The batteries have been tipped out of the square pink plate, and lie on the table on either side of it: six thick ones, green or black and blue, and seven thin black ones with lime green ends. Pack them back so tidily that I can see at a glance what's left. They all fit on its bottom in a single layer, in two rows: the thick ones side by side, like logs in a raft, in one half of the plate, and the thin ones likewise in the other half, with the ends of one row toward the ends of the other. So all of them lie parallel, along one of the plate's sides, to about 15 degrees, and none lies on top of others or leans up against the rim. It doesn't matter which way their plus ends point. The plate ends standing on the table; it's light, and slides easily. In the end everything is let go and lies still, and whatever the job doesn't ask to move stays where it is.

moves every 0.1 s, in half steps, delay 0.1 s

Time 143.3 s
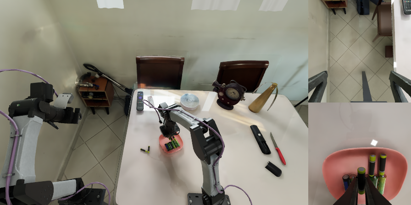C550 R524710361500600498593501537009 L404648353500588548600503496089

R499476509508498504500
R499476509508498504500
R499478509508498504500
R500484506507498502500
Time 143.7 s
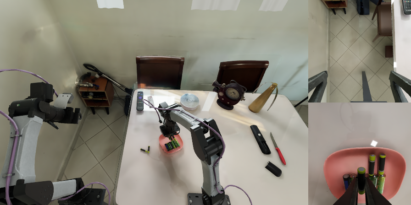C550 R524709361500600499593501538009 L404648353500588548600503496089

R501492504
hold
R502506499
R504506499
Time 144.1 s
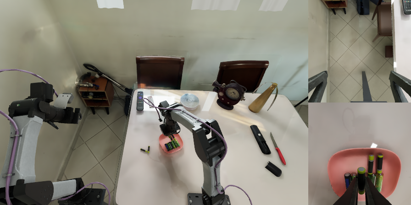C550 R523706363498600503592501539009 L404648353500588548600503496089

R504506499
R501504497
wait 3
R500518500
R500532500
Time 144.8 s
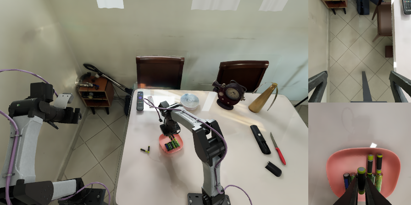C550 R524707362499600503592500539009 L404648353500588548600503496089

R502540499498498501500
R501536502
R499534504
R497536505
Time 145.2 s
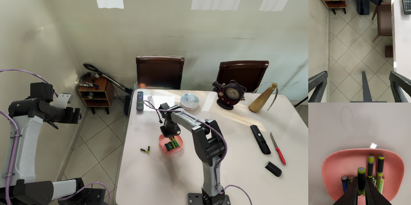C550 R524710362498600503592500539009 L404648353500588548600503496089

R498538501
R499542498
R501538497
R501536497
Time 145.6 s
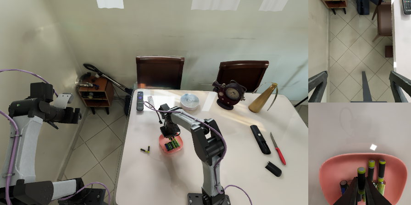C550 R524712362498600504592500539009 L404648353500588548600503496089

R499536498
R501532497
R501528496
R501524496
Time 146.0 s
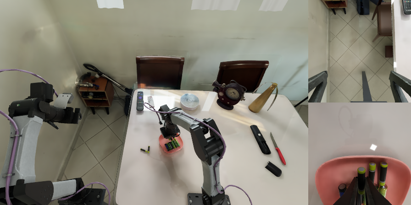C550 R524714363498600504592500539009 L404648353500588548600503496089

R501524496
R503524495493500498500
R503524495493500498500
R501520496
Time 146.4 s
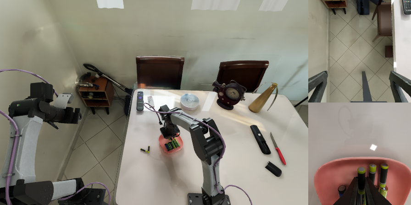C550 R524715363498600503592500539009 L404648353500588548600503496089

R499510498
hold
R498496501
R498496501
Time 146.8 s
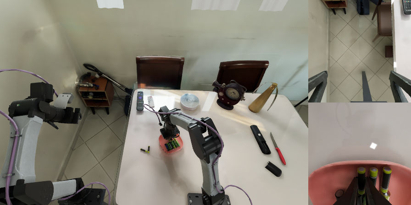C550 R524718362499600502592500539009 L404648353500588548600503496089

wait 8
R498498501500500500504
hold
hold
hold
hold
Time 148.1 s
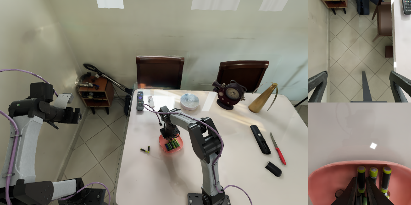C550 R524718362499600502592500539012 L404648353500588548600503496089

hold
R503498501
R505500503
R509500503
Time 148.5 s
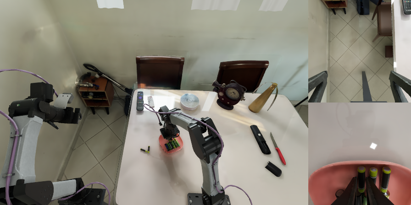C550 R524717363499600502592500539012 L404648353500588548600503496089

R512500504
R512500504
R512500504
R504482507504500501500
